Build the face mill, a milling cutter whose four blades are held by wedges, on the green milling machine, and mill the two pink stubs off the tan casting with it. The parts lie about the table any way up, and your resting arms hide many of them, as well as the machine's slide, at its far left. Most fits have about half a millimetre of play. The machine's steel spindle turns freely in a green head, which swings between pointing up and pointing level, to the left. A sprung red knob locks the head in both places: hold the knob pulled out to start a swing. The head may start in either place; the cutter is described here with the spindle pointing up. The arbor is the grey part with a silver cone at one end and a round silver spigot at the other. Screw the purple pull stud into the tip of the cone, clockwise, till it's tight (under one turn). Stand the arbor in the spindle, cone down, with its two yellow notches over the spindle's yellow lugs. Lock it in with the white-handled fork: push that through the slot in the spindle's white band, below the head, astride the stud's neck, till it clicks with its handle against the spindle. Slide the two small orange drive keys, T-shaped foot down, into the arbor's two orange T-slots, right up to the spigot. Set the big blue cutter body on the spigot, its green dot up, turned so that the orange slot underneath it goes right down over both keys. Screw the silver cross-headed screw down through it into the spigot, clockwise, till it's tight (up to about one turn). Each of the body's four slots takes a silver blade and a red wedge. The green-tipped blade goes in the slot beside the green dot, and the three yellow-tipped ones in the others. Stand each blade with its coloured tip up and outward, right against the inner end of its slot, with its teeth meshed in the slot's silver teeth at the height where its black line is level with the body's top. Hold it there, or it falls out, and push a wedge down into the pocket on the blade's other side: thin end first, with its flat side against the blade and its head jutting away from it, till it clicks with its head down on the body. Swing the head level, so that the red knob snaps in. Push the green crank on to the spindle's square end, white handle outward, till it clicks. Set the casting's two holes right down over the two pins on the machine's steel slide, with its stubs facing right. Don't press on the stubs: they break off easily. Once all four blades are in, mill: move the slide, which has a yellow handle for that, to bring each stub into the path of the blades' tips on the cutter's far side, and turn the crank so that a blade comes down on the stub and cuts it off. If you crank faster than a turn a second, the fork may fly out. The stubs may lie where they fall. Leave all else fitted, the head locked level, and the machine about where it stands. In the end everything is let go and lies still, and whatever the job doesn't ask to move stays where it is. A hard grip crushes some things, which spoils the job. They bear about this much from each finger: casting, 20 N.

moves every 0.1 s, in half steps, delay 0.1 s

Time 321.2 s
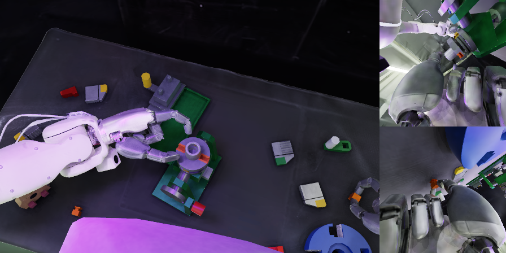C566 R600689287462586534433500426011e612603187 L495649307587527458543501590045e389612257

R500504500
R498504500
R498506500
R500506500
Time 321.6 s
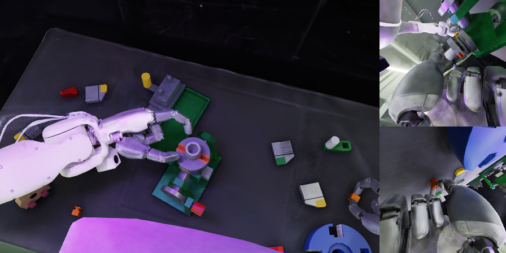C566 R600690287462586534433500426011e612604187 L495649307587527458543501590045e389612257

R500504498
R500500500
hold
hold
